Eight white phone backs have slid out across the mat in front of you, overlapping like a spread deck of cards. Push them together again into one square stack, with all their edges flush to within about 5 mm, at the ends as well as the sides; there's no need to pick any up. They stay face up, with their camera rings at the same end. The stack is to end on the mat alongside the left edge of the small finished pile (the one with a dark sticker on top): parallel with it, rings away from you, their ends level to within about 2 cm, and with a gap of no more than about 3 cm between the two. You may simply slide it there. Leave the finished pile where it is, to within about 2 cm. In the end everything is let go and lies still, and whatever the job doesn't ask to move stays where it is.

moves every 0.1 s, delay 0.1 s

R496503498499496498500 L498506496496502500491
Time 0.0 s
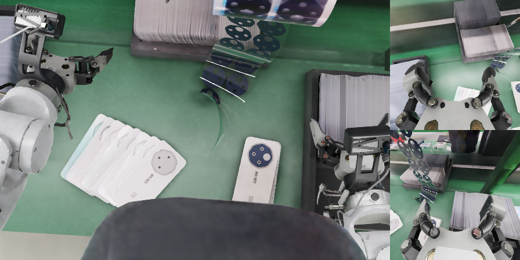C580 R569707295495526596600496507121e586684156 L452705326519557580598498479120e402690210

R491506495499493496500 L497512491493503500491
R491508494498492495500 L494514491492503500484
R490508493498492495500 L495516490492504500489
R491507494498492494500 L493516490492504500484
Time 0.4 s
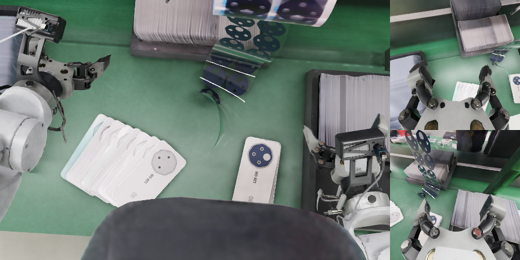C580 R566709294487528595598492516121e589683155 L451709322523564574596495474106e401689210

R491508494498491494500 L493516489491504500490
R491508494498491495500 L493515490491504500485
R491508493498492495500 L494515490492504500489
R490508494498492494500 L494514491492503500484
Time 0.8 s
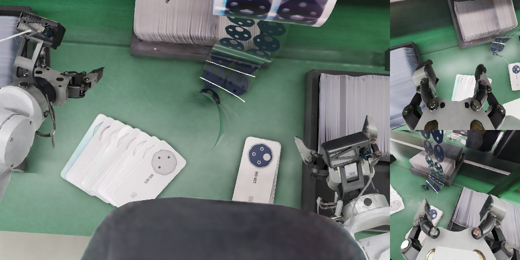C580 R561712291477532592595485528121e594680156 L450716318528572563595491469087e398688210

R490508494498491495500 L494515490492503500489
R490508493498491495495 L494514491492504500485
R491508493498491495495 L493514491492504501489
R490507494498491495500 L493514491492504501485
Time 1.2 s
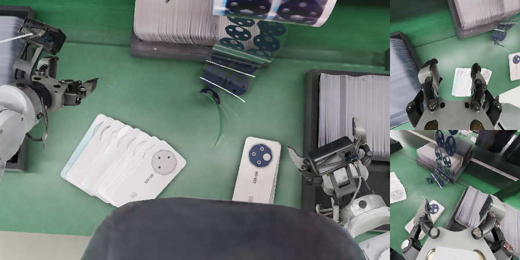C580 R557715288468536588589479540118e599678157 L448722313532579552593486465069e397686210

R491508494498492494500 L495514491492504500489
R490508494498492494500 L495514491492504500485e489490507
R489508494498491495500 L495514490492504500489e487488508
R490507494498491495500 L493515491492504500484
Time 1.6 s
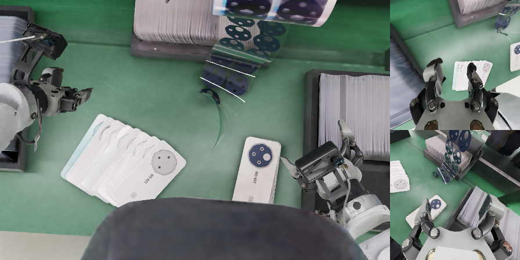C580 R552718285461541583582474551117e603676160 L446727309535584541590481461050e394684213

R490508494498491495500 L494515490491504500489
R489507494498491495500 L494515490491504500485
R490508494498492495500 L495514491492504500490e489488511
R490507494499492495500 L495514491492504500484e487486512
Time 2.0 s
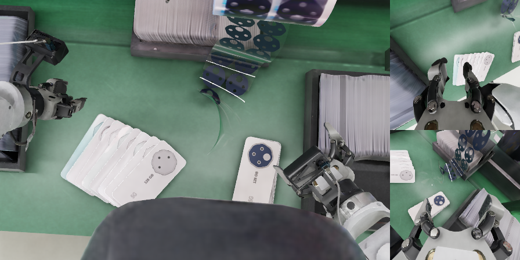C580 R548721283454546576573470562117e607675163 L444733304538588527588475458032e392682215

R490508493498491495500 L493515491492504501489
R490508494498491494495 L494515490492504501485
R490507494498491494495 L495514490492504500490
R490507494498491495500 L496514490491504499484e493489513
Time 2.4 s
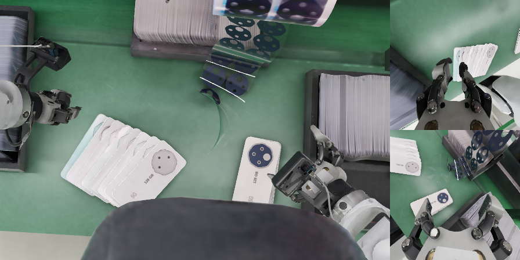C580 R544724280449551569562467571114e611675167 L442739300539591515585471456013e389679219

R490507494499492495500 L496515490491504500489e491487515
R490508494499492495500 L492515491492504501500
R489508494498491495500 L494514490492504500500
R491507495498491495500 L495514491492504500500
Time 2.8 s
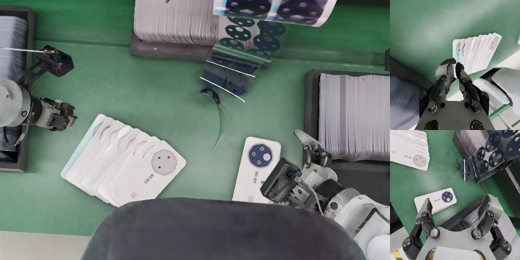C580 R539727277444557561550464579112e613675171 L441745296540592501582465455000e387676224

R491507495498491495500 L496514491492504500500e498492516
R491507494498492494500 L497514491492504500500e497489518
R490507494499492494500 L492515491492504501500
R489506494499491495500 L494514490491504500500
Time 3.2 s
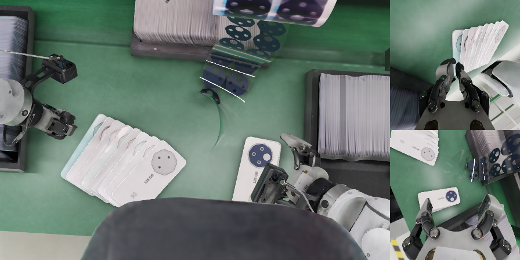C580 R536730274442563552538464585112e615676176 L439751291540591487579459455000e388674229

R489506495498491495500 L496514490491504499500
R491507496498491495495 L498508496495502500500e499491513
R490506495499491496495 L500503500e493486511
R490507495499492495500 L496500501
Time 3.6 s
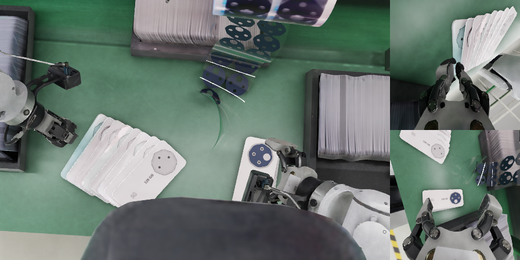C580 R531733271440568543523464590109e615679181 L438755288540589477577454456000e389674234

R490507494498492495500
R489506495498492495500
R490506496499492495500 Le495490505
R489506495499491496500e501504518 Le494488507
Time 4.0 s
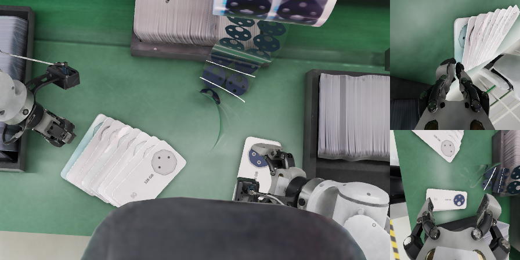C580 R528736268441574534510465593108e614682186 L438755288540589477577454456000e388672235

R490507495499491495500e503503521 L497500500
R491507495498491495500
R490506495498492495500
R490506496499493496500
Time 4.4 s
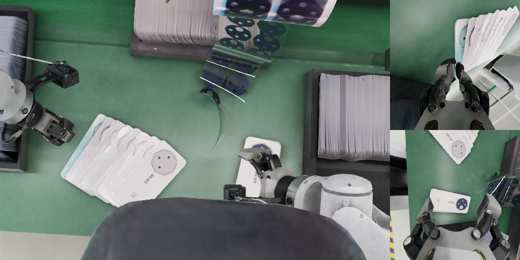C580 R524739265443578525495467594108e614684193 L437755288539589477577455456000e387669236

R490505496499493497500e504499521 Le495489506
R493504497499494497500e507495523 Le495488507
R499503499500497497500 L498500501
R498503499500497498495
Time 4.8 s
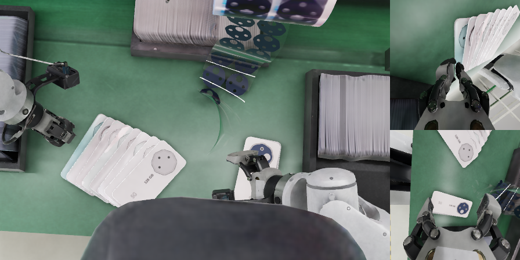C580 R520741264445581518486469594108e614685200 L437755288539589477577455456000e386667238

R496504497499496497495e502497515
R494504498499496497500e503497519
R496503499500496497500
R499502500 Le497493503
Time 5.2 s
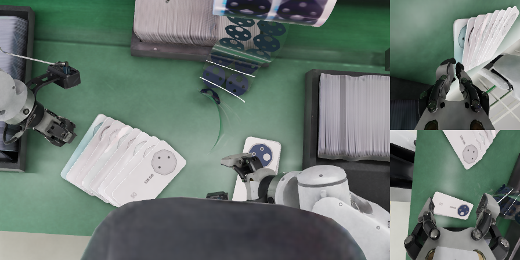C580 R519742262447583515480470593103e614684204 L438755288539589477577455456000e386667238

Le497493503
hold
hold
hold
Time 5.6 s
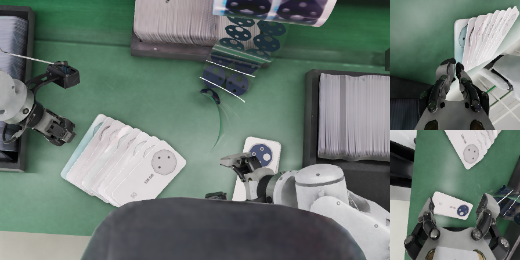C580 R519742262447584514479470593103e614684206 L438755288539589477577455456000e386665239

hold
hold
R496503497499496498500
R492505494498493496500
R489506495498492496500
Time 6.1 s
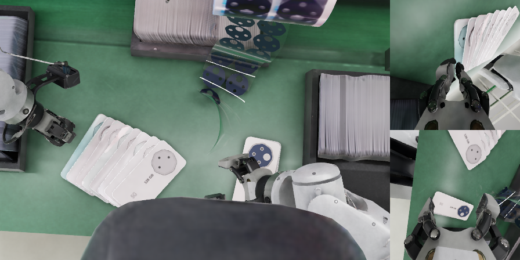C580 R518743261449585511474472593103e613685207 L438755288539589477577455456000e386665239

R489506495498492496500e496499527
R490506495499492495500e498496530
R493506497500491494500
R490506496499491495500 Le498493503
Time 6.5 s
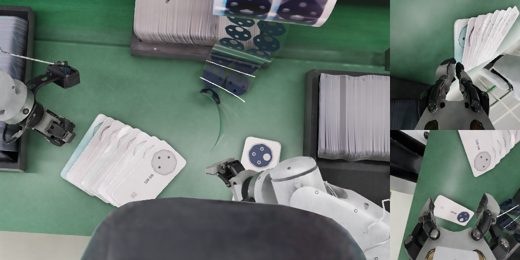C580 R514746258454589503462477589103e610686216 L438755288539589477577455456000e386665239

R489506495498491496500 Le497493504
R489506494498492496500e492496529 L498500500
R490506495499492495500e493492532
R492507497499491494495
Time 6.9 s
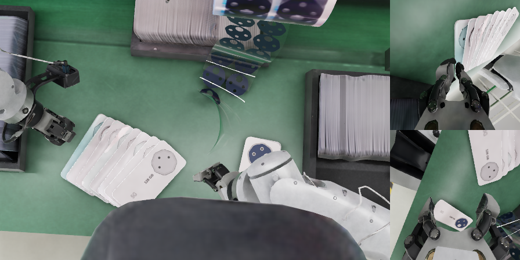C580 R510749255460591495450482585103e606688224 L438755289539589478577455456000e385664240

R490507496499491495495
R490506495499491495500e487495526
R490506494498492495500e487491530
R491506497499492495500
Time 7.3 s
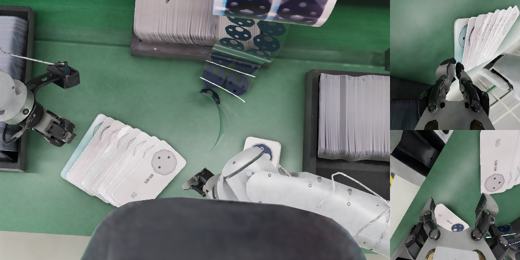C580 R506752252468594488438489578099e600687234 L438755288539589477577455456000e385663240

R491507497499491495500
R494504497499495497500e490491520 Le498494503
R495503498500496497500e492487522 Le498494503
R496504499500494496500
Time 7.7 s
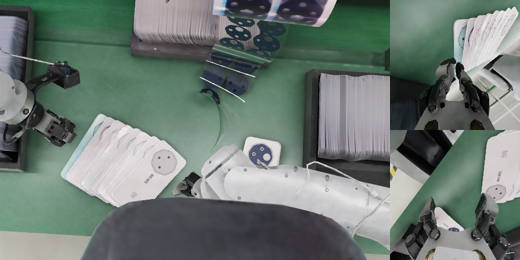C580 R503754251474595483430494572099e595684243 L438755288539589477577454456000e385663241

R494504498499495497500
R496502499e494489516
R497502498500497499500e493485519
R497503499500495497500
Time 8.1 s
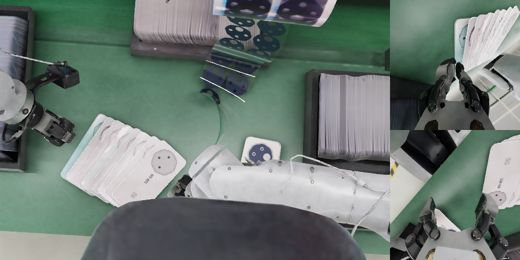C580 R502755249479596481426497567099e591681249 L437755288539589477577455456000e385662241

R495504498499495497500
R495503498500496498500
R498502499e494488513
Re497488511
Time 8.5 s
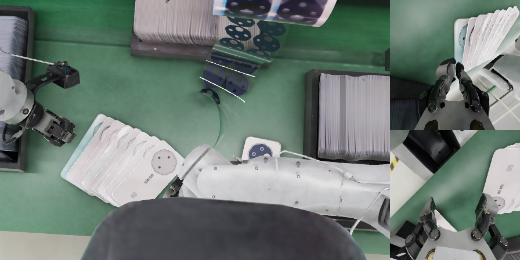C580 R500756248483596479422500563099e587679253 L438755288539589477577455456000e385662241

R502500503
hold
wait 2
R500506503 L501507500
R500513505 L502513500500501500500
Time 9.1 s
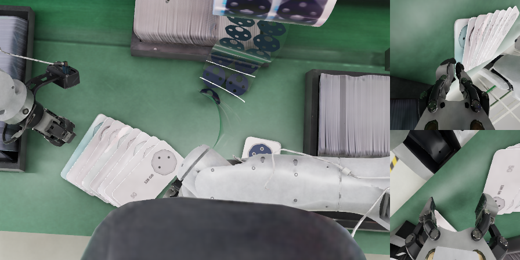C580 R500757249483596480422500563099e586676256 L438755289539589477577455456000e385662241

R499515504e493494507 L504516498
R497513502e491490511 L504515496
R499509505 L503511496
R498506505 L503508496
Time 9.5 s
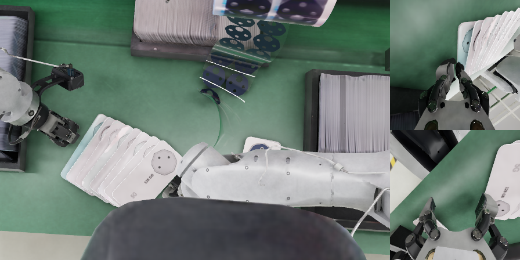C580 R499762250483596479422500563099e584675258 L439760289539589477577455455000e387665242

R495503504e490489511 L503505497
R495502504e489486513 L503504496
R495501506 L502502497
R492501505 L502502497
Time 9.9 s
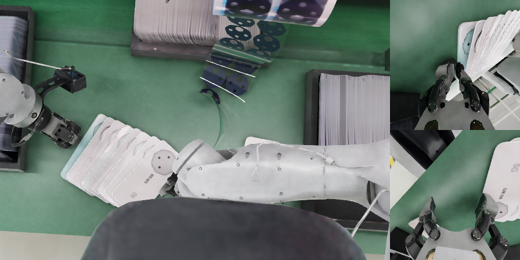C580 R498763252483596479422500563099e580672261 L439762288539589477577455455000e388665242

R488500504500498500500e483490510 L502501498
R487500505499497500500e480486512 L501501498
R488499508501496499500 L501501498
R487500508501496499500 L501501498
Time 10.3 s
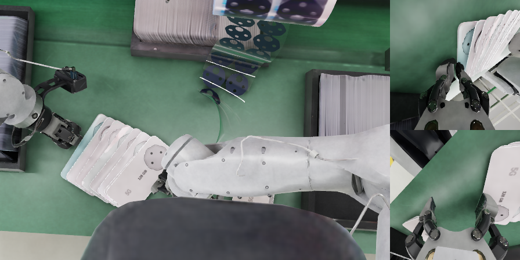C580 R493764254484596478420500561099e574669264 L439762288539589477577455455000e388665242

R485500506500497500500
R485500507500497500500e478487509
R484499506e477484509
R486500509501498500500
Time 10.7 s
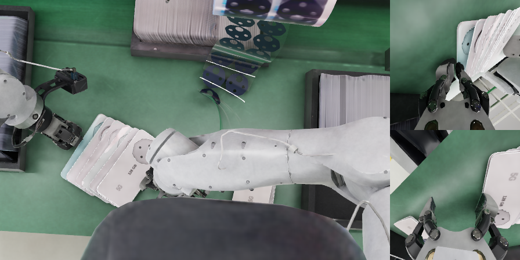C580 R487763256485596477418501557099e566666266 L440762287539589477577455455000e388666242

R486500508501498500500
R486500506500497500500e478490504
R484500505500497500500e475487504
R486500509501497499500
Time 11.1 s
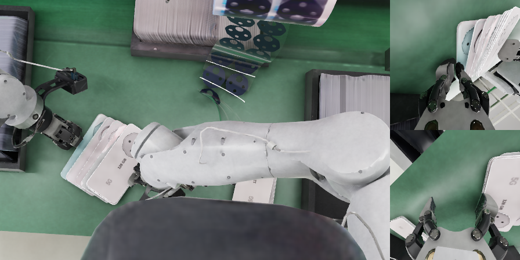C580 R481763258485596477416500554099e558663268 L440762287539589477577455455000e388666242

R486500509501497500500
R486500508501496500500
R485500505e477492499
R483500505e476491499
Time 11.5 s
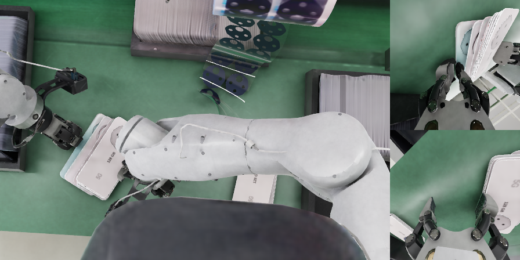C580 R476764261487596477414500551099e550661268 L440762287539589477577455455000e388666242

R486500507
R489500506500499500500
R491500502
R493501502
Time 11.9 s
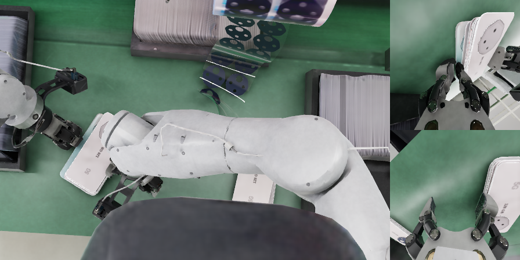C580 R471763264487596477413500550099e543659267 L440762287539589477577455455000e388666242

R493500502e488495498
R493500502e487494498
R496500503
R497500502501499500500
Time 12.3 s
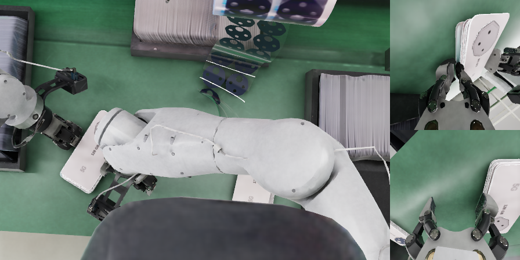C580 R468763264487596476413500549099e539658266 L440762287539589477577455455000e388666242

R496500502
R496500502
R498500500
R498500500
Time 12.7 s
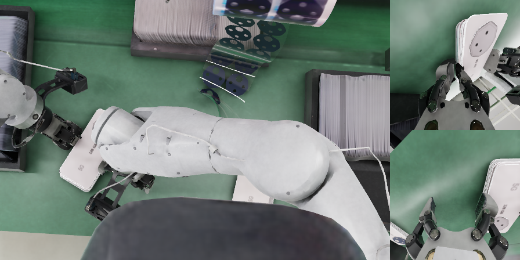C580 R467763265487596477413500549099e538658265 L440762287539589477577455455000e388666242

hold
hold
hold
R502498498 L498499502
R505497495 L496497503
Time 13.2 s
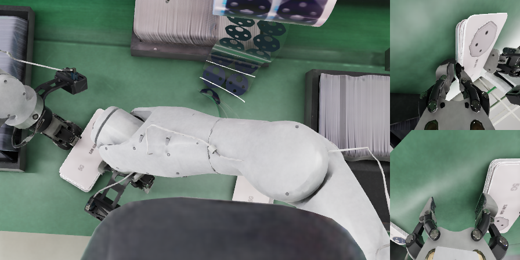C580 R467764265487596477413500549098e538658266 L440762287539589477577455455000e387665242

R515490491 L494491505
R522484488 L492485507
R529481494497505500500 L493483507
R532481501494510500500 L495485505
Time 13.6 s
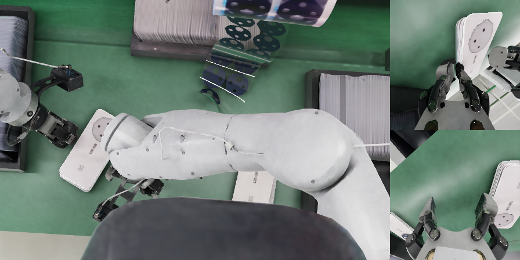C580 R473759261487596476413500550098e545654269 L438759288539589476577454455000e386664242

R528486506495510499500e525481509 L496489504
R527486505495510499508e524480507 L500490501501500499517
R532485505494511499508 L503491499501500498517
R529488507496510499505 L503493499501500498513
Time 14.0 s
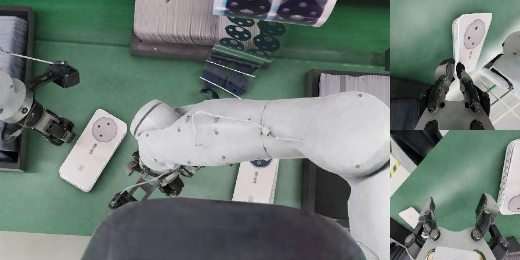C580 R483753262483594470422505562103e557647272 L438754288540589477576453455009e385662241

R528488506496510499507 L503494497500499499520
R531486504494511499506 L504492497500499498518
R529489506495510499500 L504494498501500498511
R529489506495510499507 L504496498501500498520
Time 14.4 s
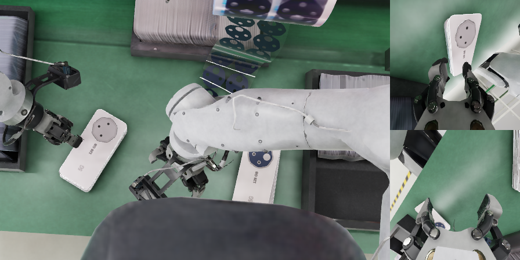C580 R494747265479592466432511573111e569642273 L440751287543587477575451455033e383661240

R532488505494512499506e528482497 L505497496501500498518
R528490506495510499500e522483497 L504497496500500499511
R528491506495510499500 L504497496500500499519
R532489505494512500500 L506497496501500498518
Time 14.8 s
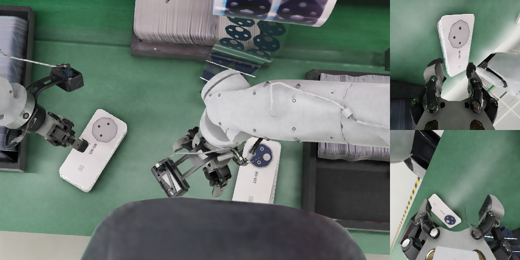C580 R505743267474589463444517581116e579637272 L442750285545586477574450455054e383660239

R528492505495510500500 L504498497501500498511
R527491505494510500500 L504498496500500498519
R531489505493512499500 L506497496500500498518
R528492506495510499500 L505498497500500499511
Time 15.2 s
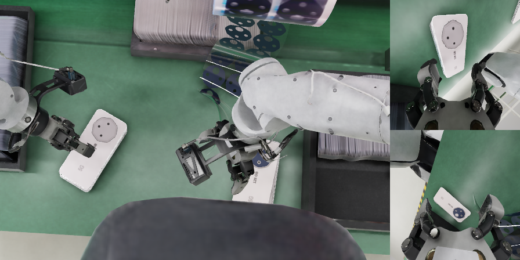C580 R515739270468586460457524587116e589634269 L445749284548585477572447454079e382660238

R527493506495510499500 L505498497500500499520
R531491506494512500500 L506498496501500498518
R527493507495510499500 L504498496501499498511
R526493508495510499500e513491492 L504499496500500498519
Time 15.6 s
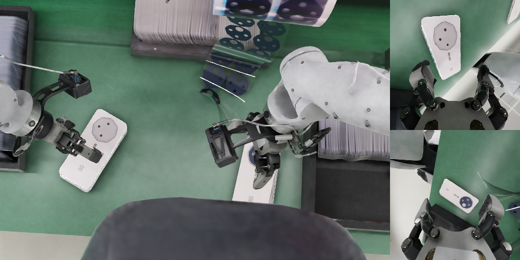C580 R526736273463583459471531590116e598631264 L448748282550584478570446454102e382660237

R527493508495510500500 L504499496500500498518
R528495509496510499500 L505499496501500498511
R515497504497506500500 L502499498
R512497503497505500500
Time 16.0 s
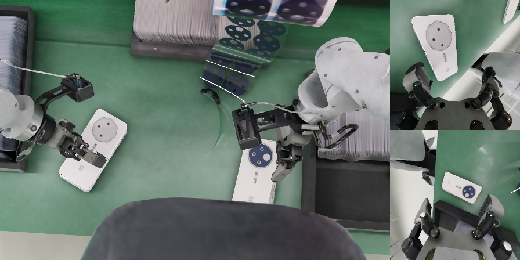C580 R535733276458581459482537591116e602629261 L450748280552582478569444454119e381660236

R513497503497505500500 L499500501
R515498504498505499500
R512498503498504499500
R510498502498503500500
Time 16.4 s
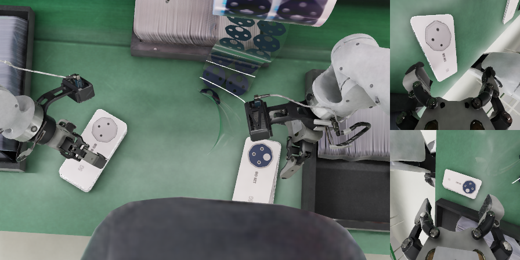C580 R540732277456580459488540591116e604628260 L450748280552582478569444454119e381659236

R509499502498503500500
R508499502498504500500 L500501500
R508498502498503500500
R508498501499502500500e500495499
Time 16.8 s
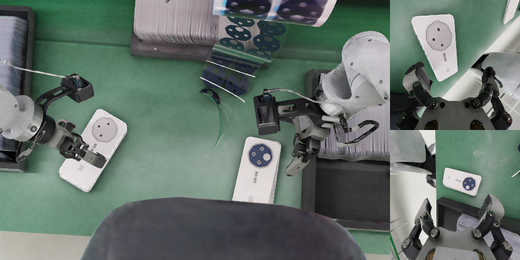C580 R543732278454579459492542590116e605628259 L450748280552582478569444454119e381659236

R505499501
R503500500
hold
hold
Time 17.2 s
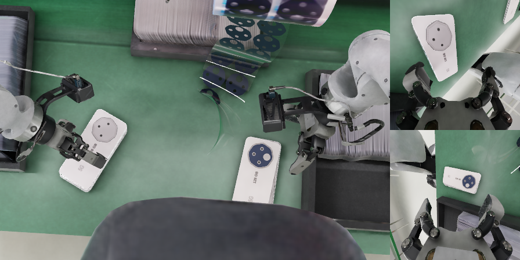C580 R544731279453579460494543590116e605627259 L450748280552582478569444454119e381660236

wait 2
L500507499
L500514498499499500500
L502515496
L503513497
L504509497
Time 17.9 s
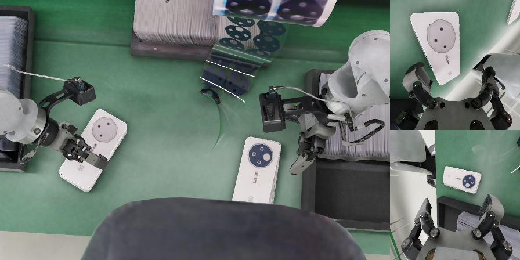C580 R544731279453578459494543590116e605627259 L450753280552582478569444455119e382662236

L505506496
L506503496500499500500
L508501495500498500500
L511500494500496500500
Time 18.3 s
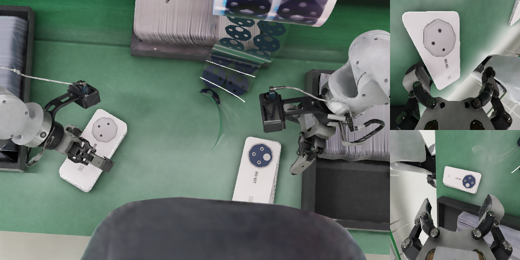C580 R544731279453578459494543590116e605627259 L452755278553582479570444456119e383663236

L511500494500495500500
L514499493500494500500
L516499493500493500500
L518499493500492499500
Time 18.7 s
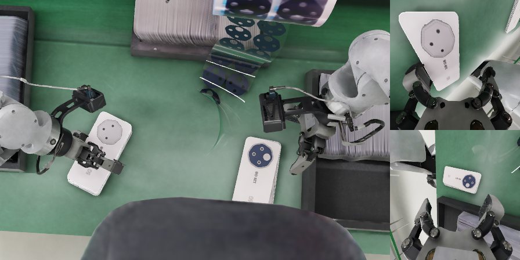C580 R544731279453578459494543590116e605627259 L457755277554583484574445462119e382663234

L517499494500492499500
L517499495499493500500
L518499495499493500500
L520498496500493499500
